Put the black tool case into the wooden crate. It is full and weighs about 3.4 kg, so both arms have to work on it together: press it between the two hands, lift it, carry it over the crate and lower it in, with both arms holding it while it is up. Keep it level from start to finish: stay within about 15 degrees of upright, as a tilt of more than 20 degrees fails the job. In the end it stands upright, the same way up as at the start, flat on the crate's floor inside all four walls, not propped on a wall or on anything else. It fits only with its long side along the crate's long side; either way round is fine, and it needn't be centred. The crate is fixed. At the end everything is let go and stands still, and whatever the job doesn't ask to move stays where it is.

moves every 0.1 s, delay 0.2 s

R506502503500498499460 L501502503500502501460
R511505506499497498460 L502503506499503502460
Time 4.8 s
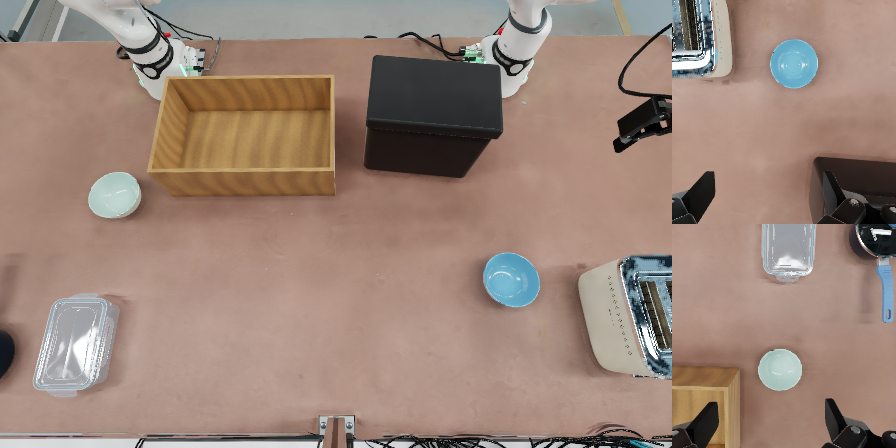C571 R344622320496600505400496492089e356569434 L613624324500600502400500502089e621568440

R523510512499494496460 L504507512499507504460
R535513518498491494460 L506510517498511506460
R549517527496487491460 L508513525496515509460
R559519535495485488460 L509515532495517511460
R568523543494482486461 L510518540494520513470
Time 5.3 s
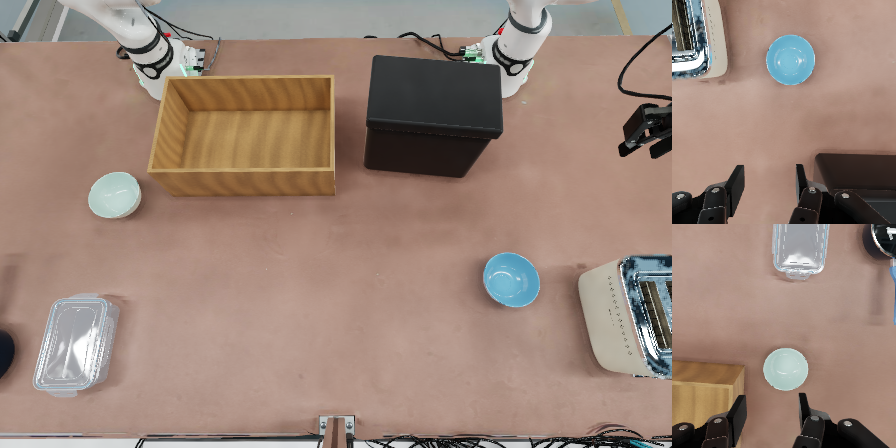C571 R351626321499600505401500485039e356568438 L614627326497600503401496511031e621567443

R573526549494481486476 L510520545493522514485
R575528551493480485491 L508523547493523514494
R576530552493480485500 L506525547493523514500
R575530551493480485500 L504526545493523514500
R574530550493480485500 L501527543492523515500
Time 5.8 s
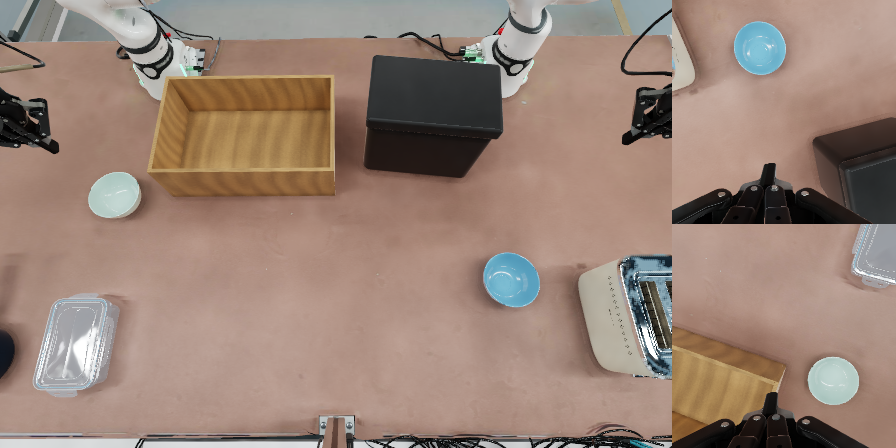C571 R378636335515599503409515462000e357567451 L618635339482598503409482537001e623567456

R573529549493480485500 L499527542492523515500
R573529548493480485500 L497527541492523515500
R572528548493480485500 L495527541492523515500
R572527547494481485500 L492526539492523515500
R572527546494481485500 L490527538492523515500
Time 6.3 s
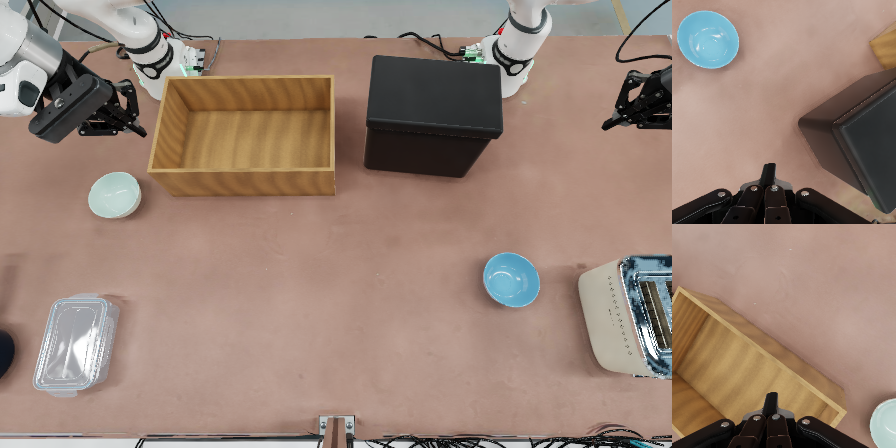C571 R407649351532595504426527438000e355567462 L620647353466594506428470562001e626567466

R572526545494481484500 L488527537492523515500
R572526545493481484500 L487527536492524515500
R571526544493481485500 L486527535492523516500
R570526543494481485500 L485527535492523516500
R571527541494480485500 L484526535492523516500
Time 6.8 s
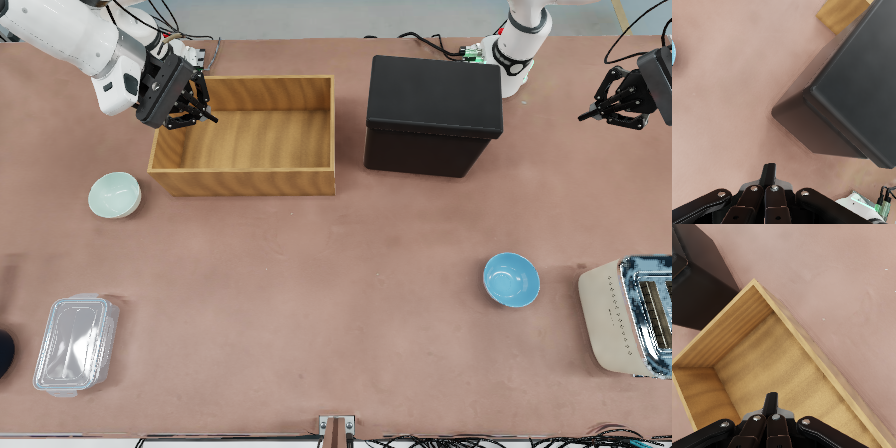C571 R435660367547588510451535421000e354567463 L619659366453587514456463582000e629568470

R572529538495480486500 L482526534492523516500
R574532536495481486500 L481526533493523516500
R575533534495481486500 L480526532493523516500
R575534534495481487500 L480527531494523516500
R573531531496482487500 L481527528495522515500
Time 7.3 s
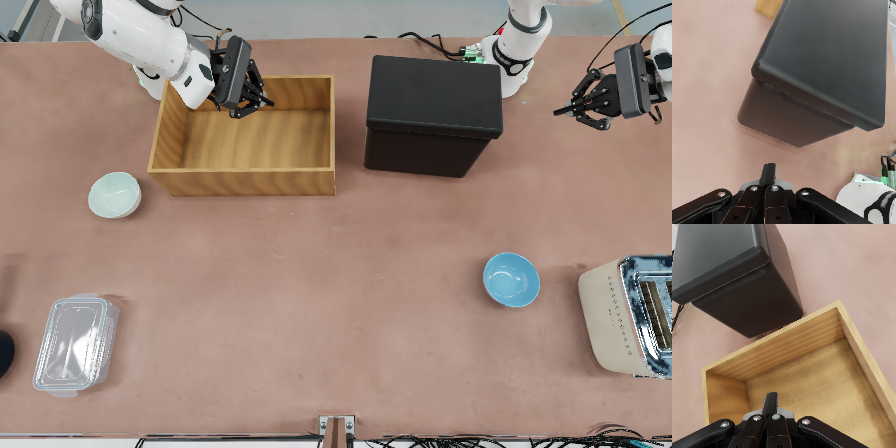C571 R462671385559578519480537409000e358567457 L615671378444579524489465593000e632569470

R572526527496483488500 L482527525495521514500
R567522521496485488500 L483525521496519513500
R562519518497486489500 L484523518497517512500
R554516514497489491500 L486519514497514510500
R548513511497491492500 L488517511497512509500
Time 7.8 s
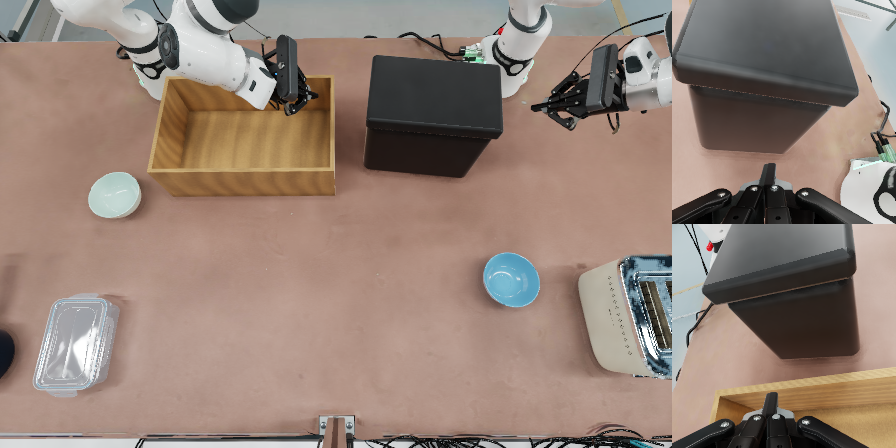C571 R484682399564570530507534406000e370568445 L610681389440572535519470594000e634568466

R539509507498493493500 L490512508498509507500
R533505505498495494500 L491510506498507506500
R523502501499498495500 L493506503498504505500
R517498499499499496500 L494503501498503504500
R512497498499500497500 L495501499498501503500
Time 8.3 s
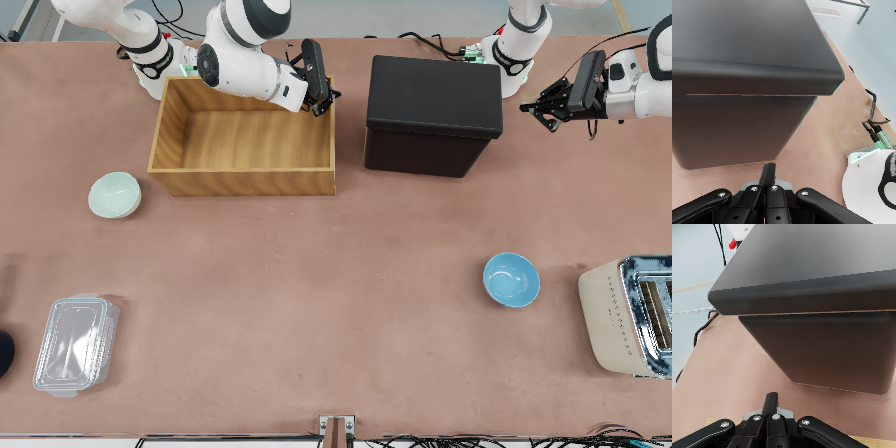C571 R496687403565567536519532407000e379571438 L607686392440569542532473591000e633568460

R510495498 L495500499498500503500
R509495498 L496500498
R509496499 L496500499
R507497499 L496500499
R505499499 L497501500
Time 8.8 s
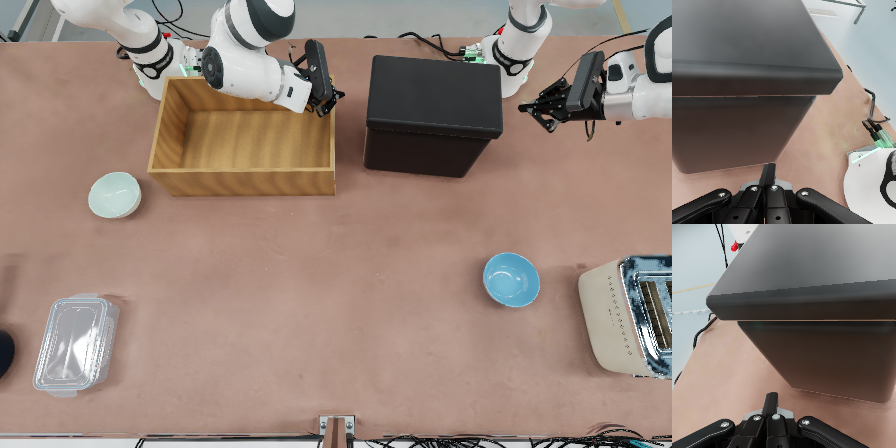C571 R497686403566566536520531407000e381571437 L607686392439568541533474591000e633567459

R503501499 L498501499
R502502499
hold
hold
hold
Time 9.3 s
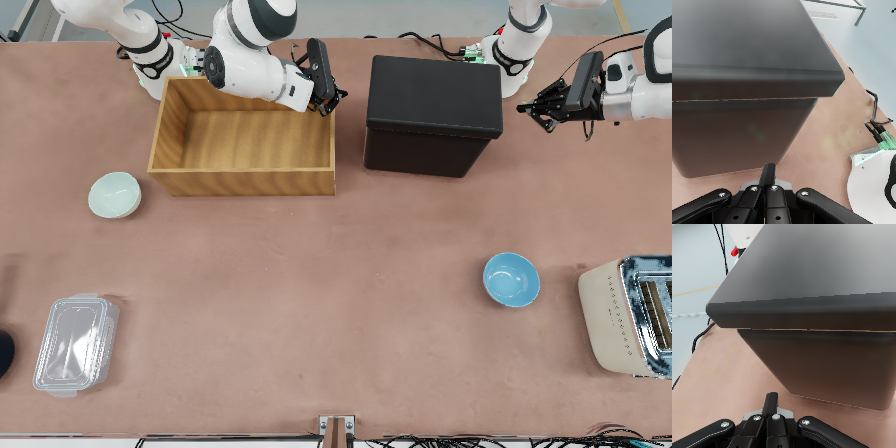C571 R499686403567565535520530407000e381571437 L606686392438567541533475591000e634567459

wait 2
R505497498 L494498500
R511495496 L487496499
R520493494 L478494499
R526494493 L472493499
R528496493 L470492501501500498500
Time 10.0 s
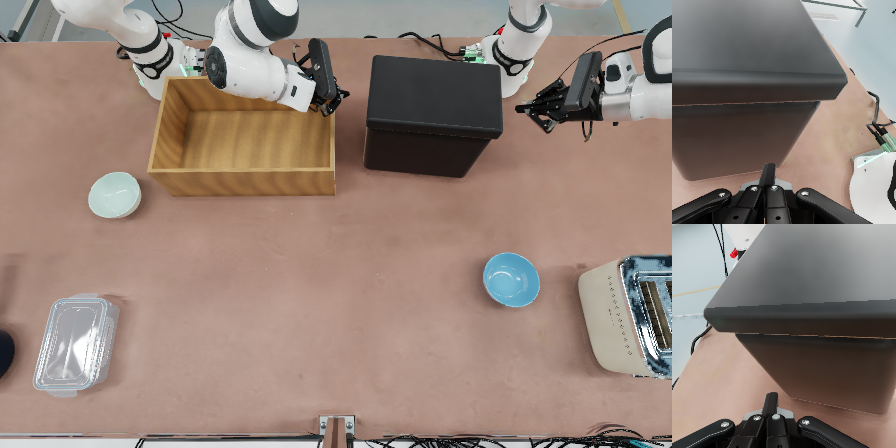C571 R501685402568565535520529407000e382572436 L604686391438567541534476591000e633567459

R527498494 L471492503
R521501495 L476492503
R515502496501500503500 L482492504
R507502497501500503500 L489493504
R502502497500500503500 L494493503
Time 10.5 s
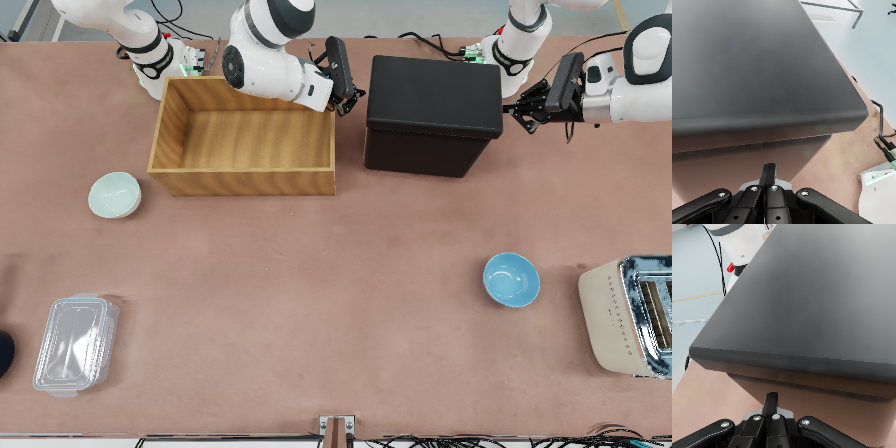C571 R511683400569564535520529407000e386574434 L594685391439567543535475590000e633567459

R499502498500500503500 L496494503
R497501499500500503500 L497494502
R497501500500500503500 L497494502
R497501500500500503500 L497494502
R497501500500500503500 L497495502
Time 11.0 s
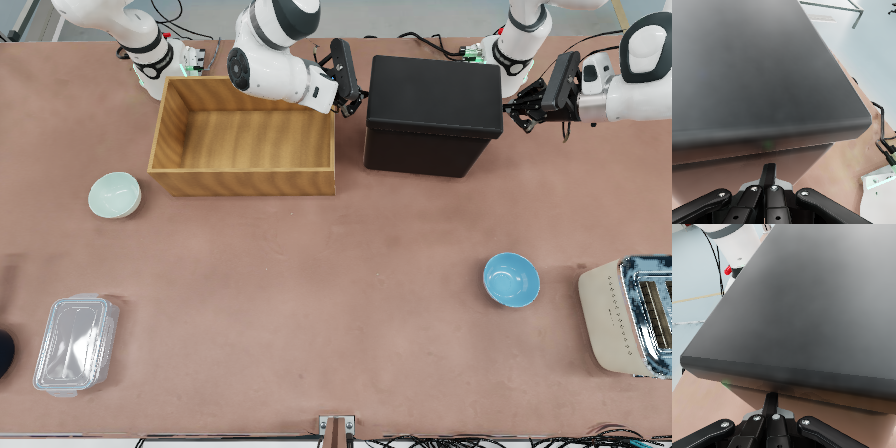C571 R512683400569564535520529407000e388575433 L593685391439567542535475590000e633567460

L498496502
L500498502
hold
L502501500
L503502500
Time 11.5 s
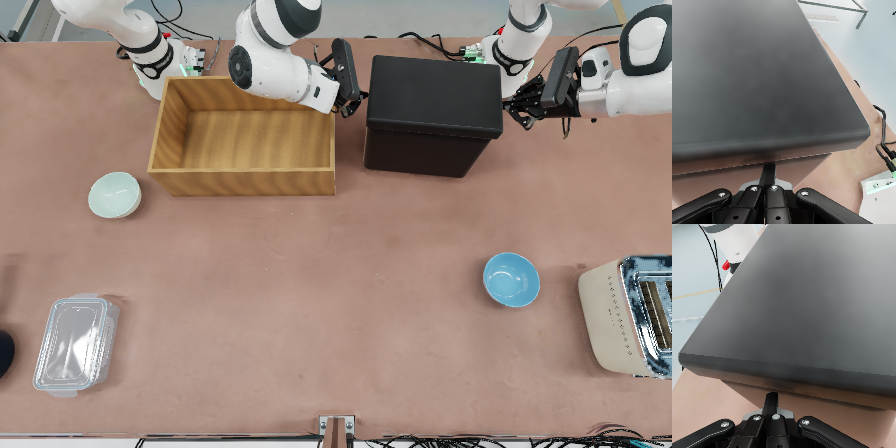C571 R512683400567565535519530407000e388575433 L592683392438567541533475591000e634568463

L503502499
L503502500
L503502500
L502502500
L502502500
L502502500
L502502500
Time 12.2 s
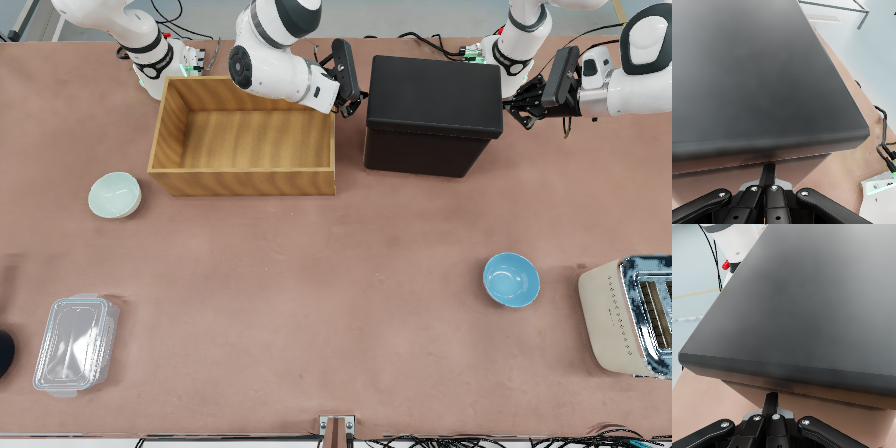C571 R512683400567565535519530407000e388575433 L592683392438568540533475591000e634568463

L502502500
L501502500
L501502500
L501502500
L502501500
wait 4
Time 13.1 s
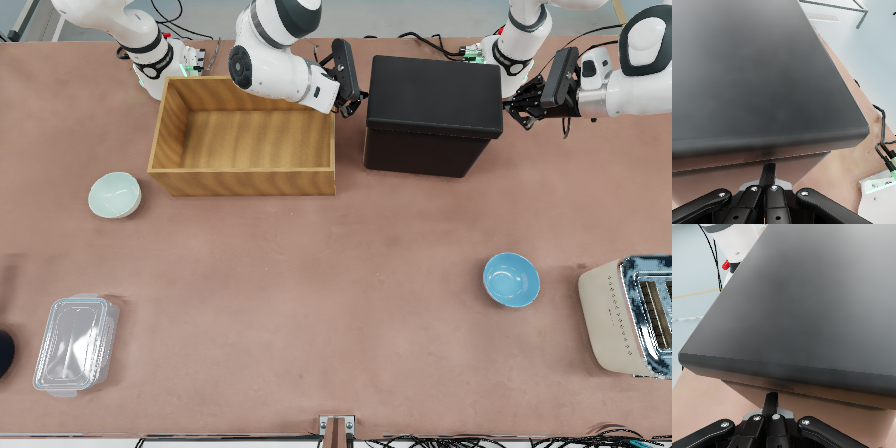C571 R512683400567565535519530407000e388575433 L593684392439568541533475591000e633568463

R502499500 L498499498
R505499500501499500500 L496499498499501500500
R508499499 L493498498
R511498499 L490498498
R513497499 L489497499500501501500
R514496499 L488495500
R514496499501500498500 L488494500501499502500
R516493499 L487492500501499503500
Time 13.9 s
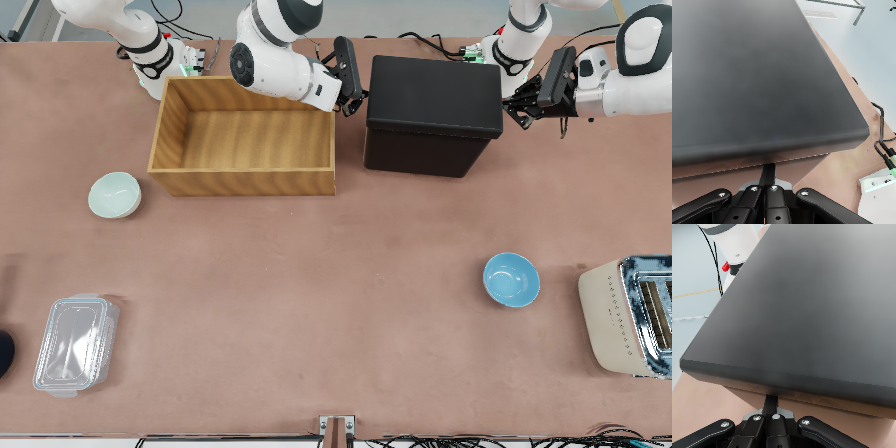C571 R512682400566566535519530406000e388575433 L591684393440568542535475590000e633568463

R518489498501500497500 L486490501501499504500
R519486498501500496500 L485488501501498504500
R520481498501500496500 L485485501501498505500
R521477498501501495500 L485482501501498505500
R521477498501501495500 L486483501501499504500
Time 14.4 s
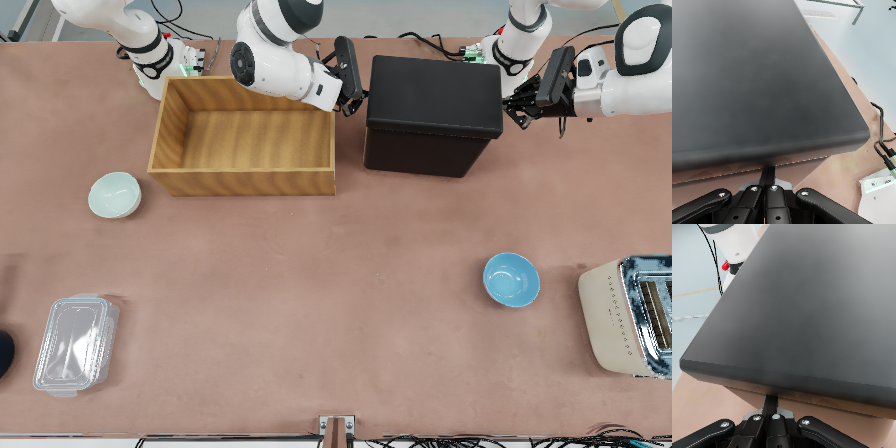C571 R512682400566566535519530406000e388575433 L591683393440568542535475590000e633568463

R521477498501501495500 L486483501501499504500
R521477498501501495500 L486483501501499504500
R521477498501501495500 L486483501501499504500
R521477498501500495500 L486483501501499504500
R521477498501500495500 L486483501501499504500
R521477498501500495500 L486483501501499504500
R521477498501500495500 L486483501501499504500
R523474498501501495500 L485481501501499505500
R525472498501501494500 L483478501501499505500
R527469497501501493500 L482476501501498506500
R530466497501501493500 L481474500501498506500
R532463497501501492500 L480471500501498507500
R534460496501501491500 L479468499501498507500
R533451496501501491500 L479459499501498507500
R533443496501501491500 L479451499501498507500
R532434496501501491500 L479443501501498507500
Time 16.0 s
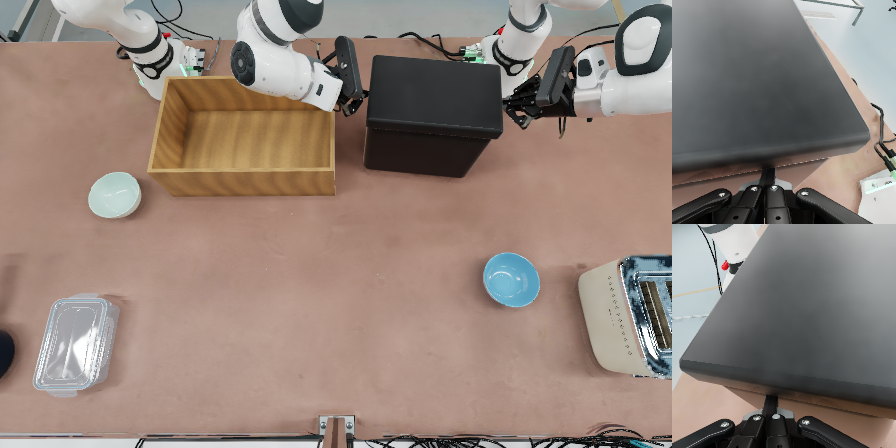C571 R513682400566566535519530407000e387575433 L591683392440568542535475590000e633568463

R531426497501501491500 L479437503501499507500
R530422498501501490500 L478437506501499507500
R529421500502501490500 L478439508501499508500
R528429500502500490500 L477448510501498508500
R527438500502500490500 L477457510501498507500
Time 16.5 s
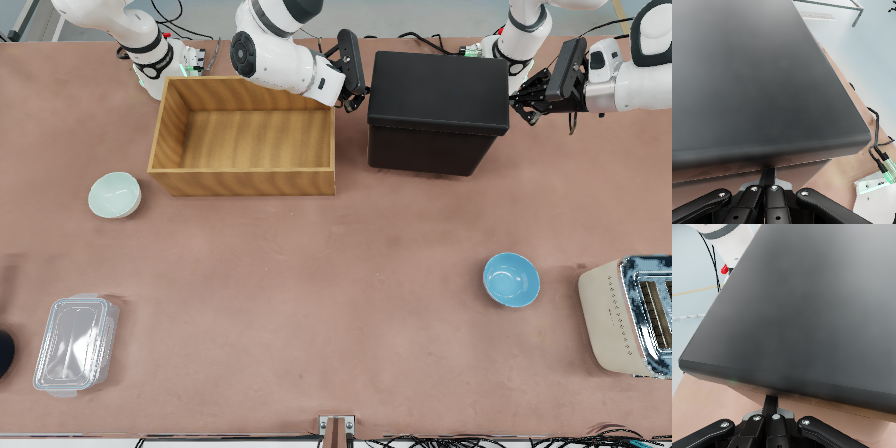C571 R513676399566567534518530406000e386574434 L592674390440568542535475590000e634568465

R527445498502500490500 L477464509501498507500
R527450497502500491500 L476467509501498507500
R527452497502500491500 L476468509501498507500
R527452497502500491500 L476469509501498507500
R527452497502500491500 L476469509501498507500
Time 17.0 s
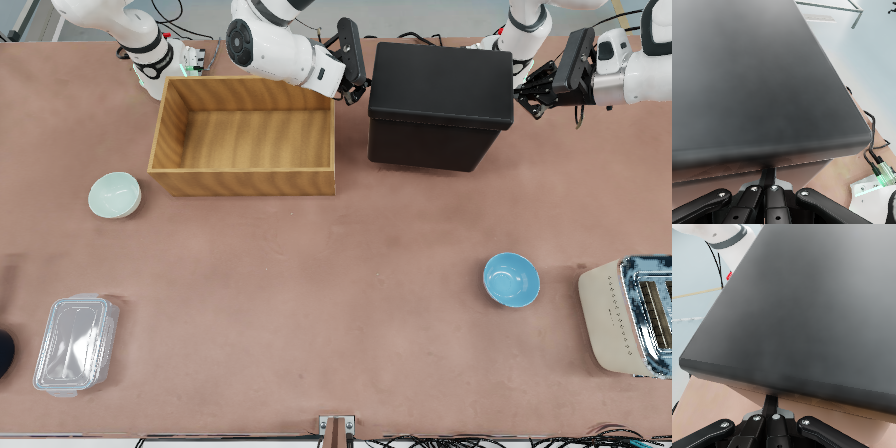C571 R514672400566567534518530406000e384573436 L592671390440568542535475590000e635569468

R527452497502500491500 L476469508501498507500
R527448497502500491500 L476465509501498507500
R527444497502500491500 L476461509501498507500
R526431497502501490500 L476449509501498507500
R526419497502501490500 L476437508501499507500
R526404496501501490500 L477423508500499507500
R525393497501501490500 L477414509500499507500
R524389497501501489500 L477410510500499507500
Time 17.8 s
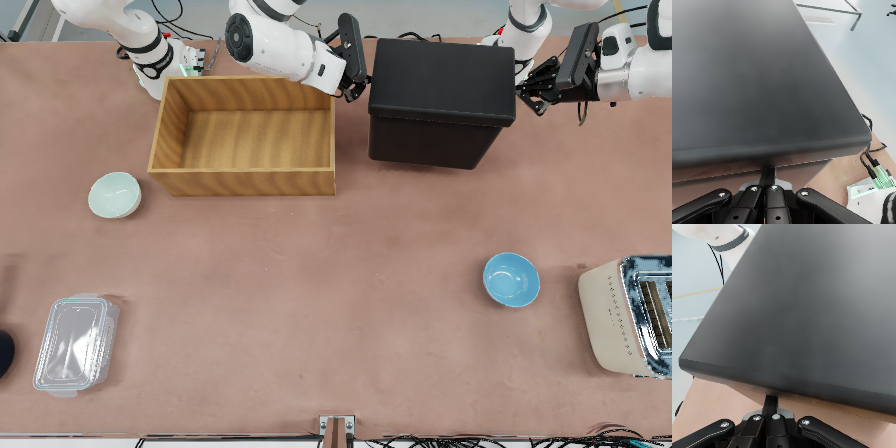C571 R513667400565568534518530406000e382572438 L592665390440567543535474590000e635569471

R524389498501501489500 L477410511500499507500
R521393498501501489500 L475412511500499506500
R518397497501501490500 L473413510500499506500
R508404496501501491500 L464417509500498507500
R499409494501501491500 L455421508500498507500
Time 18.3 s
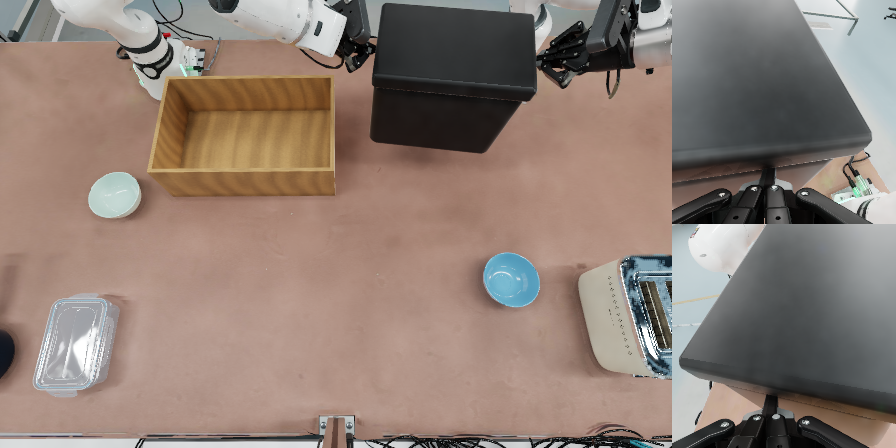C571 R514643400566567534518530406000e375569443 L592643391440568542535474590000e637571477

R484421493501500491500 L440431507500498508500
R472431492501500491500 L428441507500498508500
R458444493501500491500 L414452507501497509500
R447454494500500491500 L403459507501496509500
R438461495499500491500 L394464507500495509500
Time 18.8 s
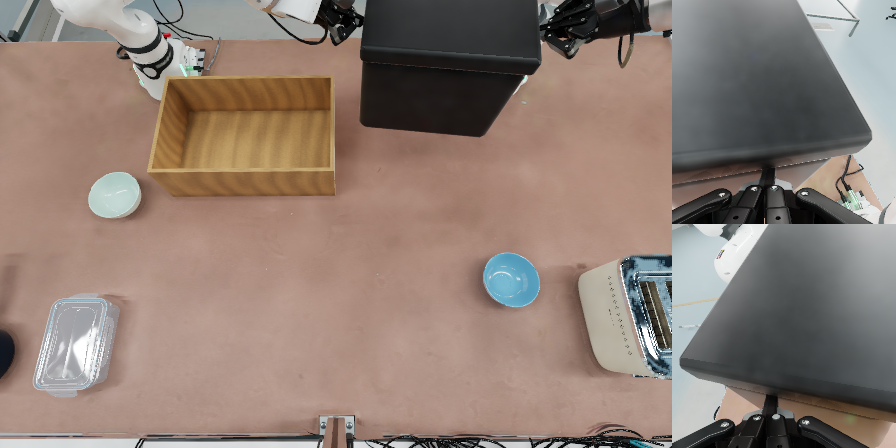C571 R502629399565566537520532407000e366567449 L581629392441569542534474590000e636572480

R433463496499499490500 L388466507501495509500
R430462498499499489500 L386468507501495509500
R430461499499499489500 L385468505502495510500
R430461500499499488500 L386468502502494510500
R431462501499499488500 L386467499502494510500
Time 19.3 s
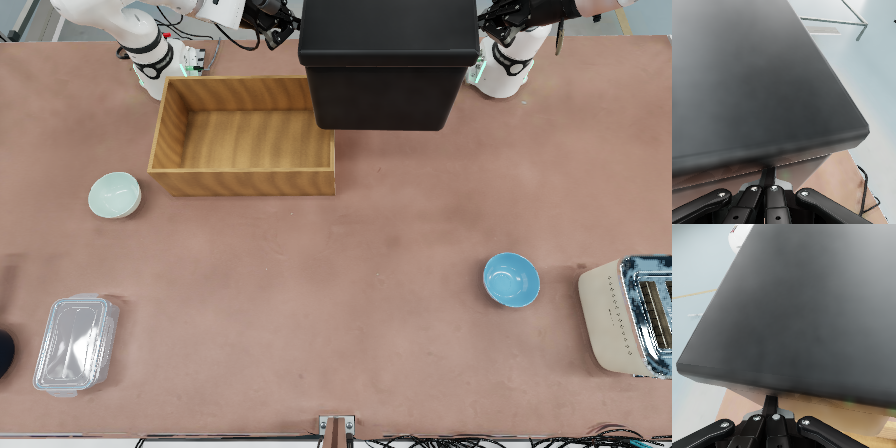C571 R471629396563568539522532408000e353567460 L549627395440570539532476592000e633571478

R432463502499499488500 L386464496502493509500
R431464503499498488500 L386461493502493509500
R431466504500498488500 L386460491502493509500
R431467505500497488500 L386460490502493510500
R434473506500497488500 L388466488502493510500
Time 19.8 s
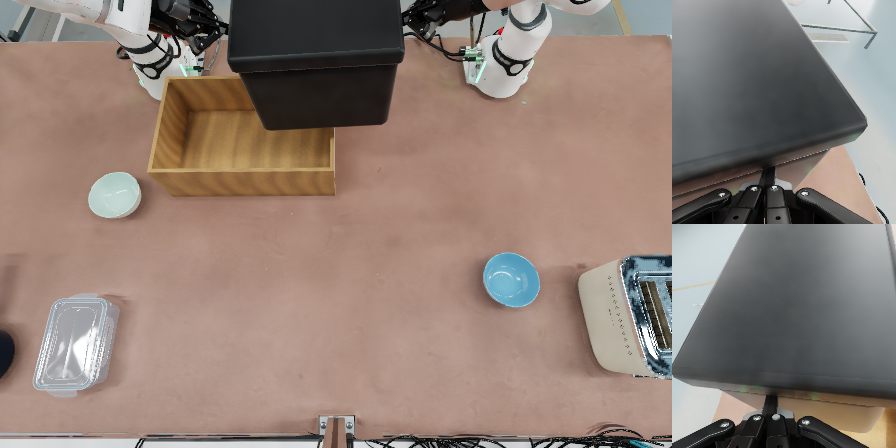C571 R438629393562568539524532408000e342570471 L516628398439570537529476593000e627568470

R436480506500497489500 L390471488503493510500
R443491507500497489500 L397482486503493510500
R450501508500497489500 L403490485503493509500
R463511508500497489500 L416500484502493509500
R473518509500497489500 L426507484502493509500
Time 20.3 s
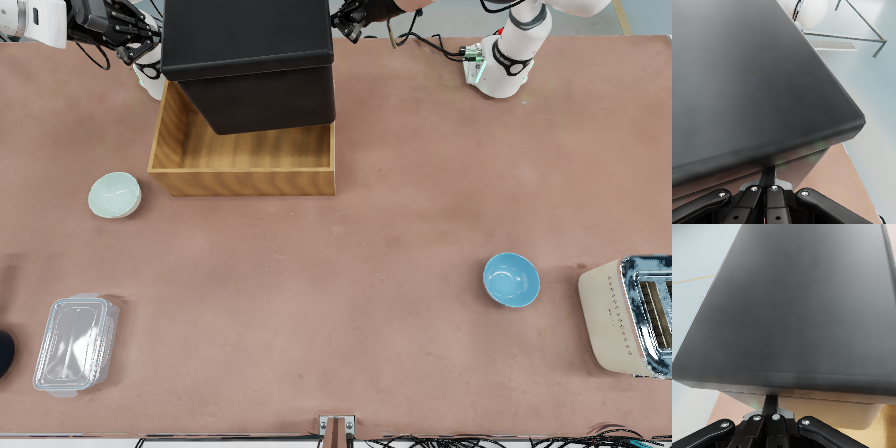C571 R407635391561568541526531409000e337573477 L485633399438569536527476593000e615567456

R488523510501498489500 L440511483502494509500
R499526508501498489500 L450513483501494510500
R510529505501498489500 L460513482500495510500
R516530504501498489500 L466514482499495510500
R521529503502499489500 L469514484498495510500
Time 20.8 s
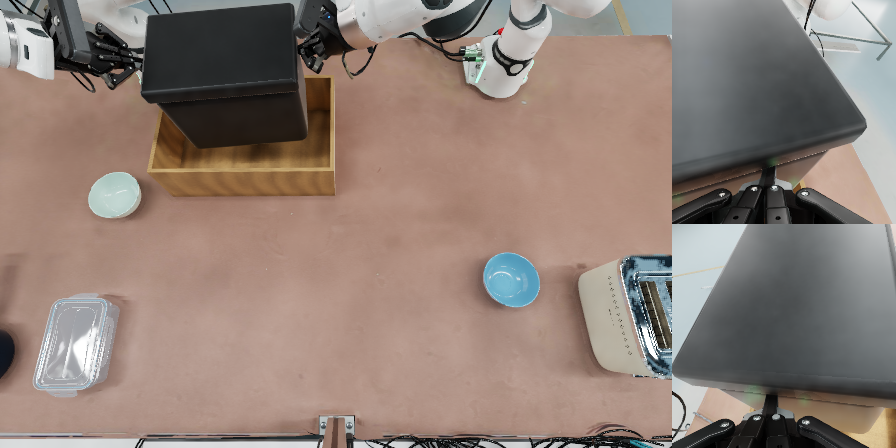C571 R394653392561568541527531409000e337573476 L472652399438569538526472592000e604569443

R523528503502499489500 L470514486498494510500
R523521504502499489500 L470508488498494510500
R524513504502499488500 L470504489498495509500
R525501503502499487500 L471493489498496509500
R527491502502500487500 L472485489498496509500
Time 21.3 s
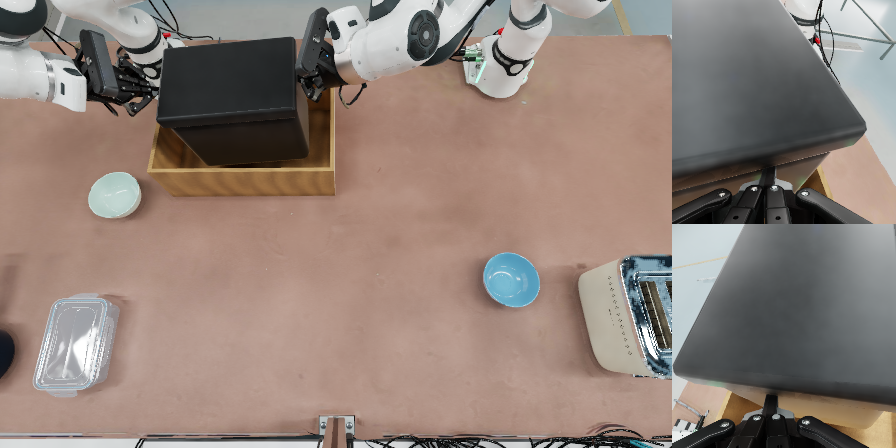C571 R392674392559569542527531409000e339570469 L471671398437568538526472593000e598572437

R528484502501500486500 L473478488498495509500
R529481502501500486500 L474474489498495509500
R529480503501500486500 L474474489497495508500
R528483503501501487500 L474476489497496508500
R527485503502501488500 L476479490498496508500
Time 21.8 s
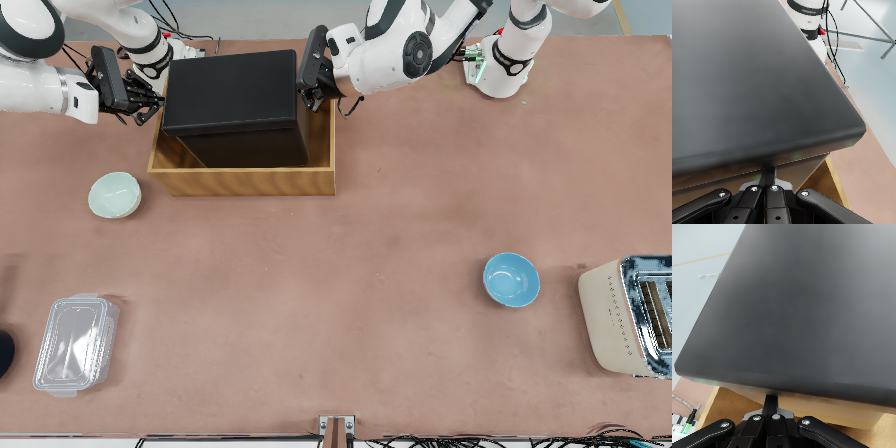C571 R392679392559569542528531409000e341569464 L471677397437568538526472593000e596574434

R526487503502501488500 L477481490498496507500
R524490503501500489500 L479484490498496507500
R521493503501500490500 L481486489498496506500
R517496502501500492500 L485490489497496505500
R513500502501500493500 L488494489497496505500
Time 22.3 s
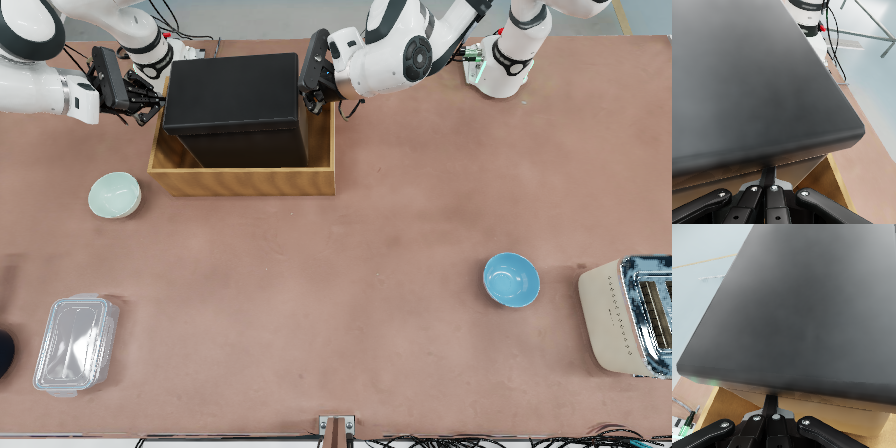C571 R393680393560568543529531409000e341569464 L471680398437568538526472592000e595574433

R508506502501500494500 L494500489497496504500
R503512502501500496500 L499507490497496502500
R501513502501500496500 L497503490498497502500
R502512503501499496500 L498503490497497502500
R503510504501499496500 L498503490497497502500
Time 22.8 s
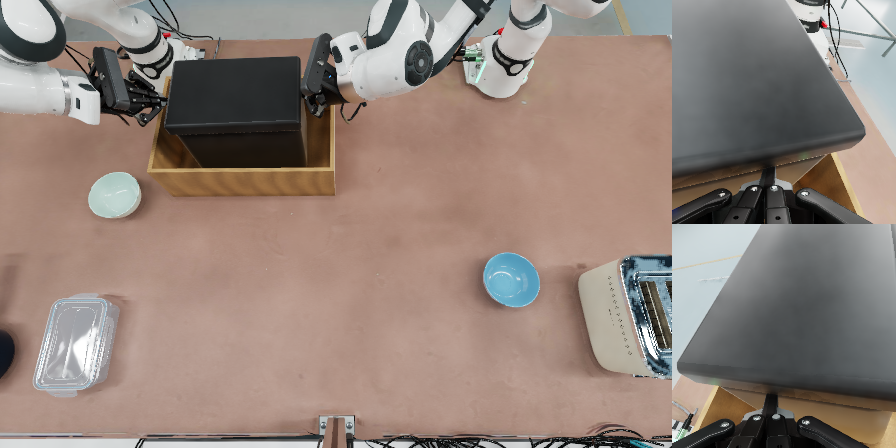C571 R393680392561567542528531409000e341569463 L472682398437568538526473593000e595574433

R504509504501499496500 L498503490498497502500
R504508504501499496500 L498503490498496501500
R504507503500499496500 L498503490498496501500
R504507503501500497500 L498503490498496501500
R503505503 L498503490498496501500
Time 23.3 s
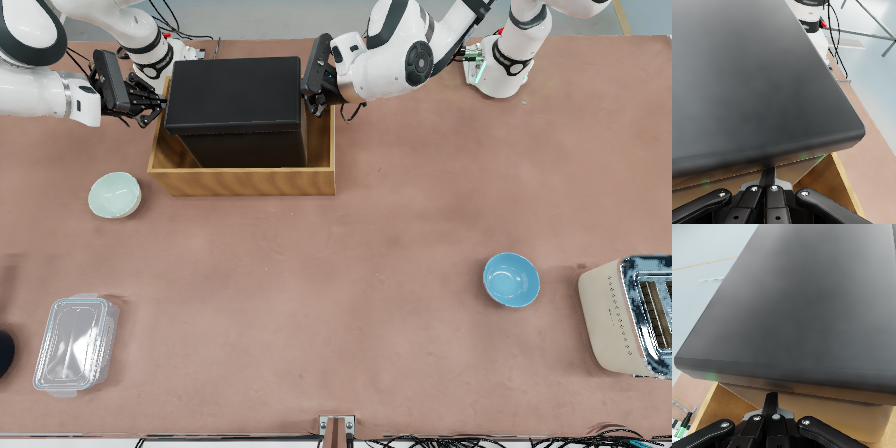C571 R393682393561566543530531410000e342569462 L472682398437567538526473593000e595574433

R502503502 L498503490498496501500
L498503490498496501500
L498503490498496501500
R501498500 L498503490498496501500
L498503490498496501500
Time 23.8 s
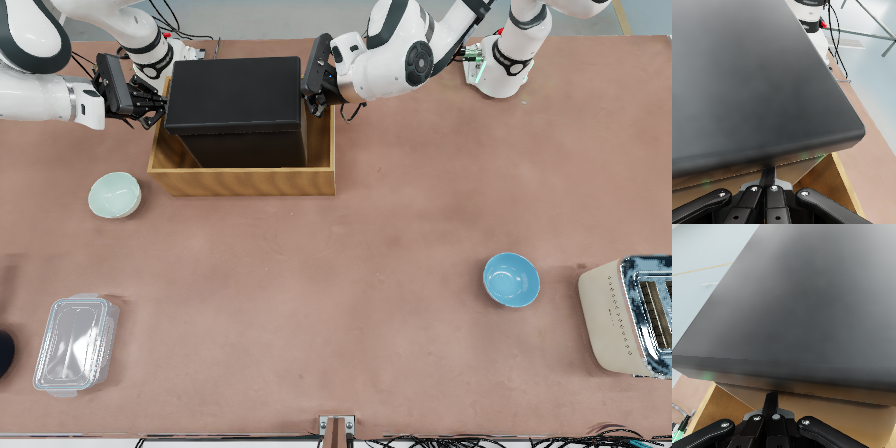C571 R394683393563565543530531410000e342568460 L472682398437567538526473593000e595574433

L498503490498496501500
L498503490498496501500
L498503490498496501500
L498503490498496501500
L498503490498496501500
L498503490498496501500
L498503490498496501500
L498503490498496501500
L498503490498496501500
L498503490498496501500
L498503490498496501500
L498503490498496501500
R492498499 L506503490498496501500
R484499499 L514503490498496501500
R471496499 L526499491498497501500
R460493500 L538495491497497501500
R453482500 L549485494497497500500
R450471500 L556477497498498499500
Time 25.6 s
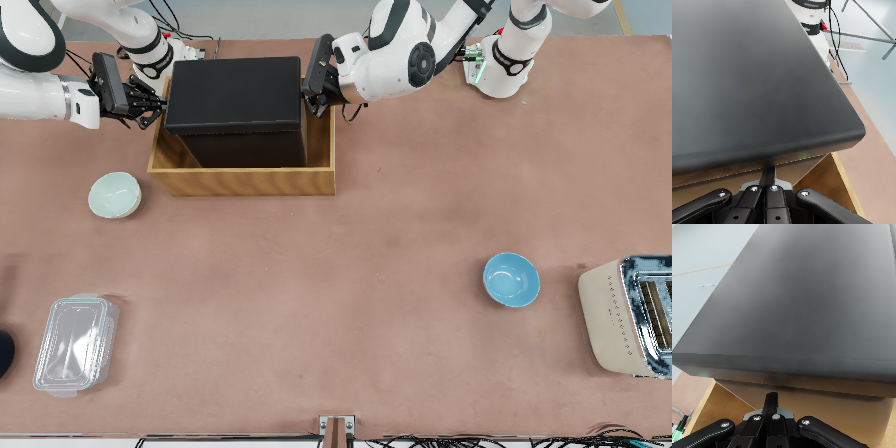C571 R390683392564565541528530409000e341569462 L474681397435566537526473593000e597573435

R453464500500497501500 L556472500
R455462501500497501500 L554470501
R463468502501497501500 L546478501498498498500
R469476503502497502500 L539486500498498497500
R477487504503498503500 L530498499499498496500
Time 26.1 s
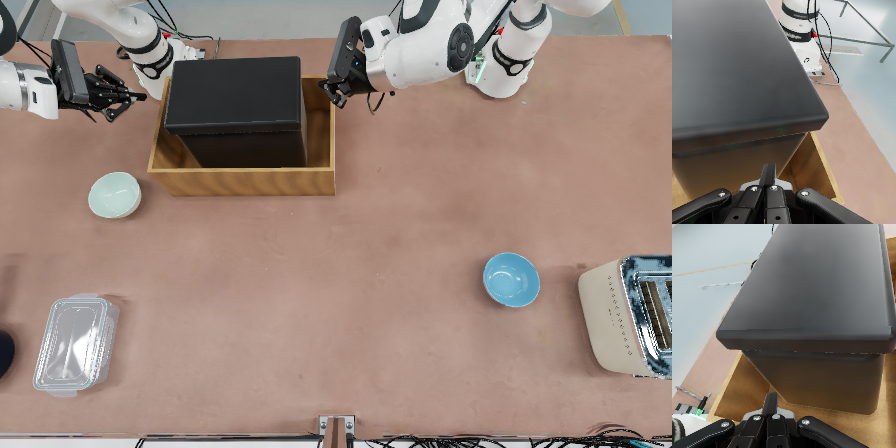C571 R377671391565564540529528408000e340570467 L486668396433565536526475593000e606569444

R482494504503498503500 L524506498499498496500
R485498505504498504500 L520510497500498496500
R486499505504498504500 L518512496500498496500
R486499505504498504500 L517511495500498496500
R486499505504498503500 L516510495499498496500
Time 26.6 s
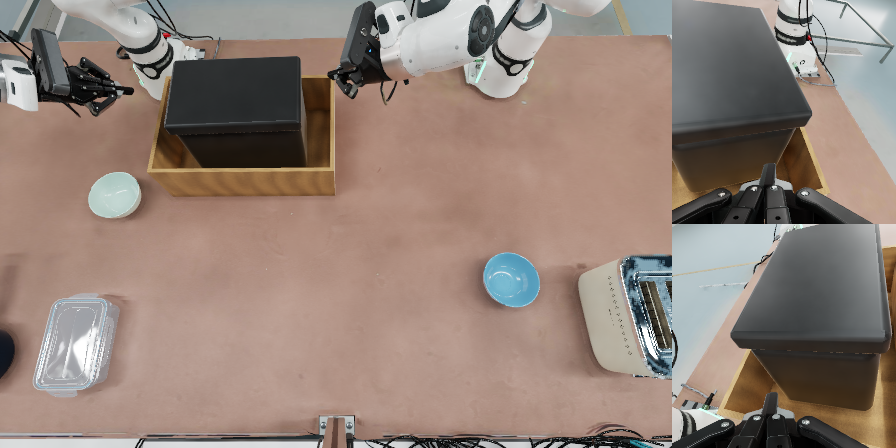C571 R375668391565564540529527408000e339570469 L490665398433565536526475593000e610567449

R488499503503499503500 L514508496499498497500
R492500501 L509504497
R495502500 L505501499
R498502499
R500503499
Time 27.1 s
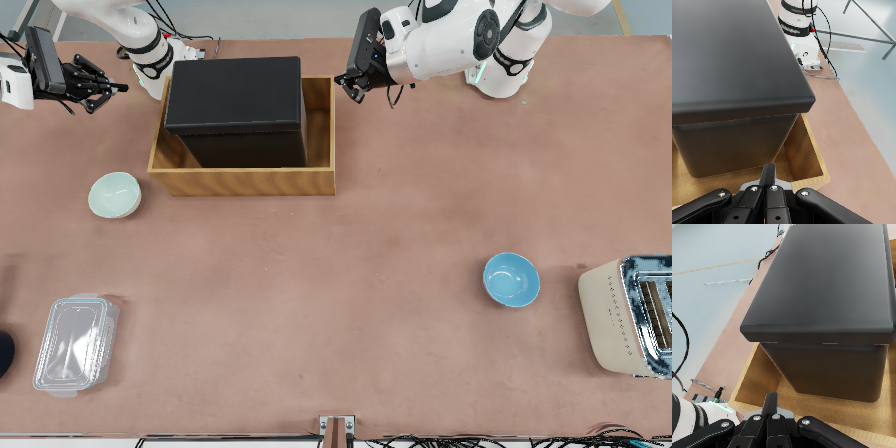C571 R371667392563565542529530409000e339570469 L494667397435567535524474594000e611567450

R500503499
R500502499 L498501499
R500502499 L498502499
L498502499
L498502500
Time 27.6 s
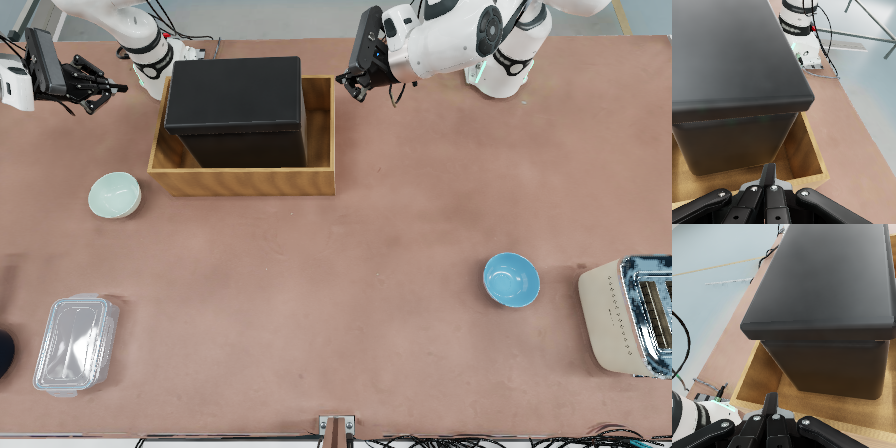C571 R371668392563565543529531410000e340570468 L494667396435567534523475594000e611567451

L498501500
R502499500 L498501500
R502499500 L498501500
R502499500 L498501500
hold
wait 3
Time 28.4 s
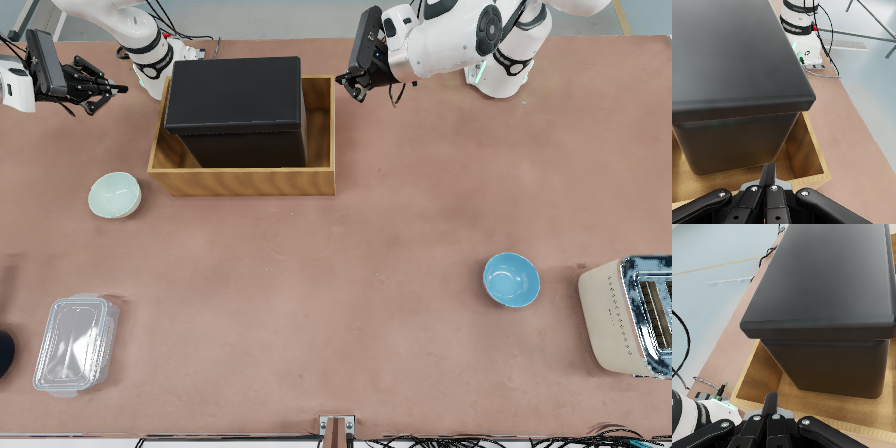C571 R371668392562565543530531410000e340570467 L494667396435568534523475594000e611567451

hold
R501499500500500499540 L499501500500500500540
R501499500500500499540 L499501500500500500540
R501499500500500499540 L499501500500500500540
R501499499500500499540 L499501500501501500540
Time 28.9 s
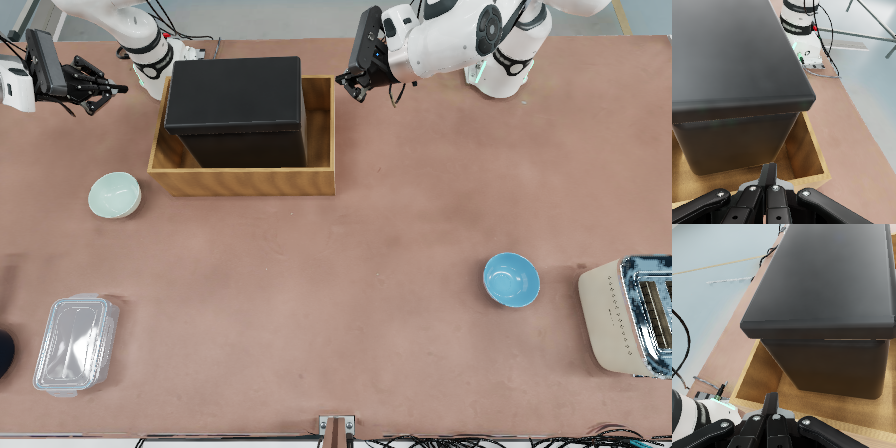C571 R371668392562565543530531410012e340570467 L494667396435568534523475594015e611567451

R501499499500500499540 L499501500501501500540
R501499499500500499540 L499500500501500500540
R501499499500501500539 L499499500500500500535
R501500499500501500527 L499498499500500500522
R500500499500501500515 L499498499500500500509
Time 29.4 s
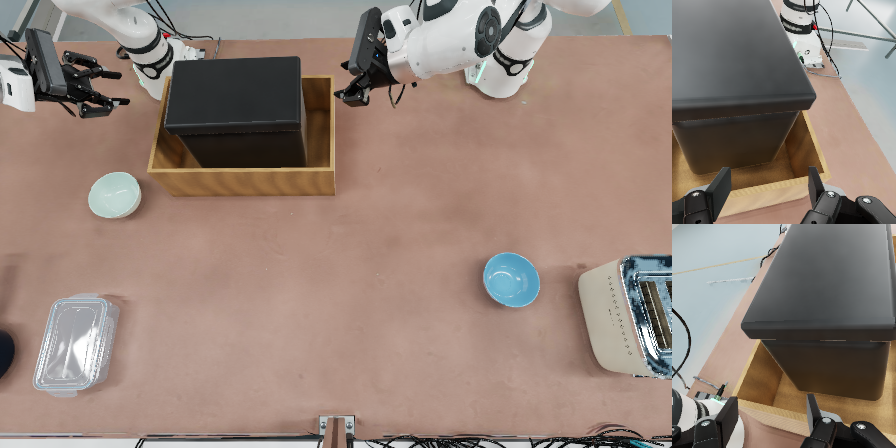C571 R371668392562565543531530410073e340570467 L494668396435568534523475594080e611567450

L499498499
L499498499
hold
hold
hold
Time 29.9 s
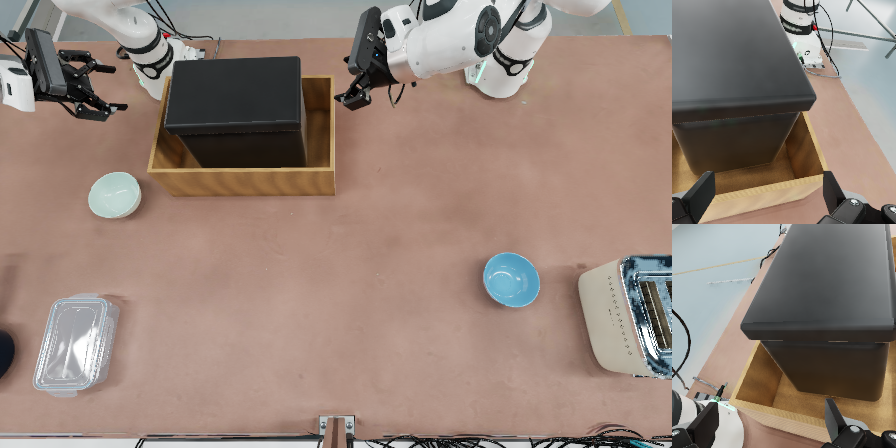C571 R371668392563565543531530410088e340570467 L494667396435568534523475594089e611567450

hold
hold
hold
hold
hold
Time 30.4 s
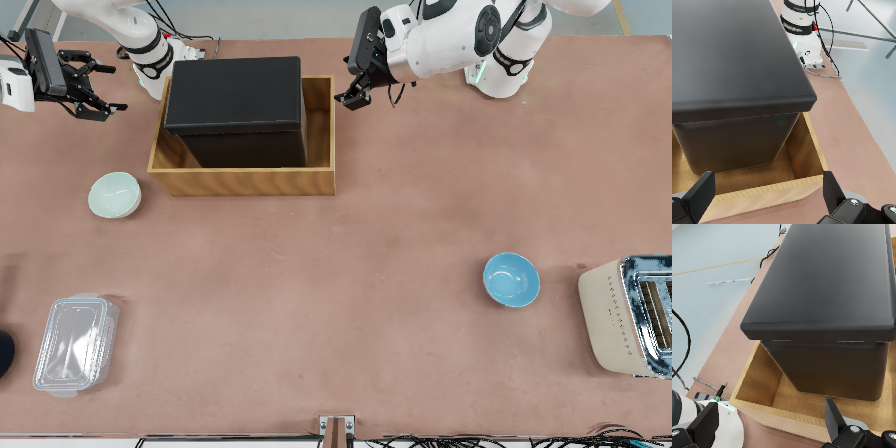C571 R371668392563565543530530410088e340570467 L494667396435568534523475594089e611567450

hold
hold
hold
hold
hold
